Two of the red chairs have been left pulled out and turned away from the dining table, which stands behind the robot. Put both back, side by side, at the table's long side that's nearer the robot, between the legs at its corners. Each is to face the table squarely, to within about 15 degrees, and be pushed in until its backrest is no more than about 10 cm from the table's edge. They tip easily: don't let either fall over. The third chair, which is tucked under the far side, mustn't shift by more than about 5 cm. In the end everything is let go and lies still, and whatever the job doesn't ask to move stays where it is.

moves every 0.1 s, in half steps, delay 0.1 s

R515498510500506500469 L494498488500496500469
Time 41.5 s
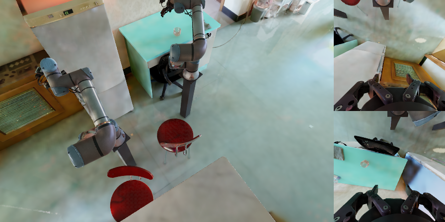C559 R495760645464587534431500427087 L320760460464588532433500426088

R531496522500512500469 L488498479500492500469
R564494542500524500469 L476494457500484500469
R591490558500534500490 L467490438498476499490
R634484573498548499484 L458486410498468499481
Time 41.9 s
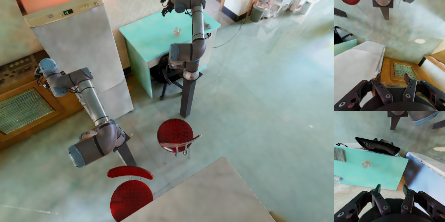C559 R499760647465587535428499430066 L319760457463588531435500424069

R666480583498558499500 L451482388499460497500
R699478582498566499500 L448480364499452497500
R721478578498572499500 L446478346499444497500
R737478562498576499500 L454478332499440497500
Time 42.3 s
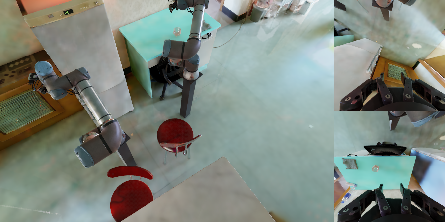C559 R517758657474587541415499448056 L313759445460588525447500415057

R744476548498578499500 L459476321499438497500
R749476527498578499500 L469476316499436497500
R752476509498580499500 L479476313499436497500
R752476487497580501500 L492476312499436497500
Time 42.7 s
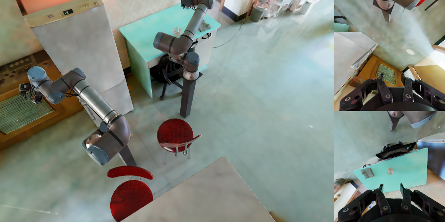C559 R545755664489588547403500477056 L308756424456589514470500404057

R752476470497580501500 L503476310499436497500
R749476446499580502500 L516474312499434497500
R744476428499580502500 L526474311499434497500
R736476408500580500500 L538474315501434496500
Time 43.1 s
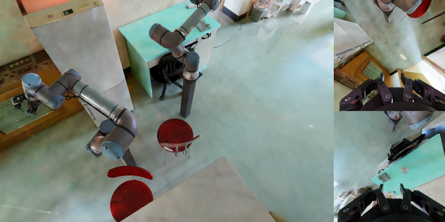C559 R576752661505588547401499510056 L308753402455589501497500400057

R729476391497580501500 L549474317501434496500
R718476371497580501500 L561476321502434497500
R709476356497582501500 L570476325502434497500
R693476337499582502500 L584476329501434498500
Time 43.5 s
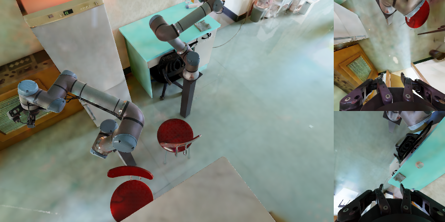C559 R600750651518588544408499539056 L312751382457590491521500402057

R682476325499582502500 L592474335501434498500
R665476308499582502500 L605474341501432498500
R651476296499582502500 L613474347502432497500
R631474282499582502500 L623474357502432497500
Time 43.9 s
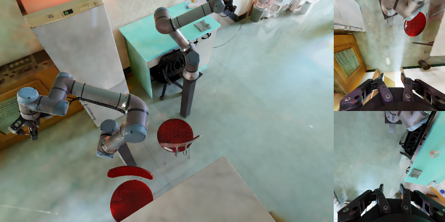C559 R624747632531589535426499567056 L322748362462591481547500412057

R615474273499582502500 L632474362502432497500
R594474266499582502500 L641474374502432497500
R577476259499582502500 L648474381502432497500
R554476253499582502500 L654474393502432497500
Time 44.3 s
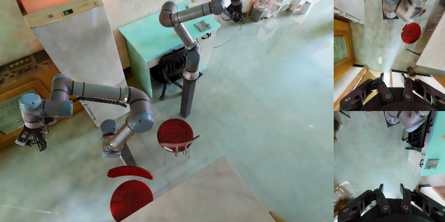C559 R640744607540589522453499588056 L336745344470591472570500428057

R538476249499582502500 L660474402503432499500
R514476247499582502500 L667474414503430499500
R496474246499582502500 L673474423503430499500
R472474249501584503500 L678474436503430499500
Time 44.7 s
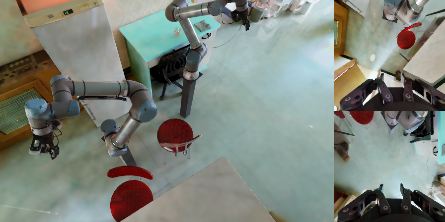C559 R647741577545589507485500599056 L355742332480592466587500450057

R453474251501584503500 L681472445504430498500
R430474257501584503500 L685472461504430498500
R411476263502584501500 L687472472504430498500
R390476273502584501500 L688472484503430499500
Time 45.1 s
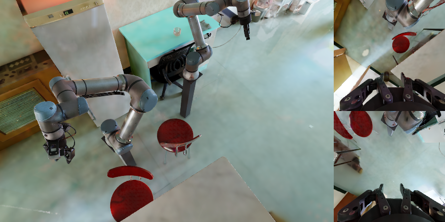C559 R643738543543590490524500597056 L379738323493592463598500481057

R372476280502584501500 L688474496503428499500
R353474294501584503500 L687474510503428499500
R338474305501584503500 L687474522504428501500
R319474322501584503500 L685472535504428501500
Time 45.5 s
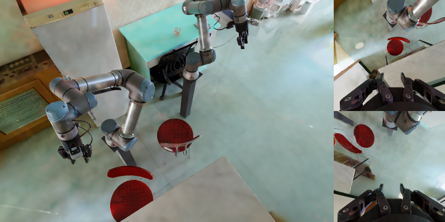C559 R629735517536590476556499583056 L401735322504593463599500511057

R308474335502584501500 L682472546503428502500
R298476356502584501500 L668474556503432502500
R291476373502582501500 L655476561503436502500
R305478399502574501500 L632478559502444501500
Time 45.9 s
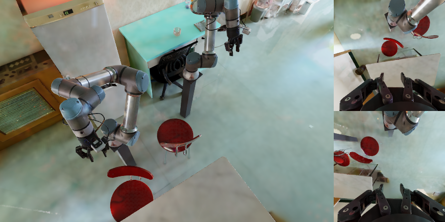C559 R607732496525590466581500559056 L423732327514594467592500539057

R319480421502566501500 L614482557502450501500
R353484445500552500500 L588486549502462501500
R382488462500542500500 L568488539502470501500
R421492477500528500500 L544492528500480500500
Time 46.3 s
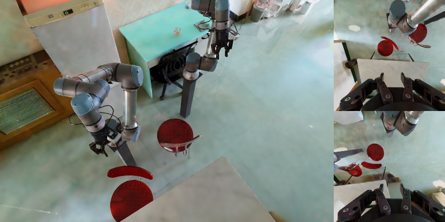C559 R585730485515591460594500534056 L437730334520594472582500558057

R451494486500518500500 L526494518500488500500
R473496493500510500500 L513496509500492500500
R486498495 L507498505
R494498498 L503498502
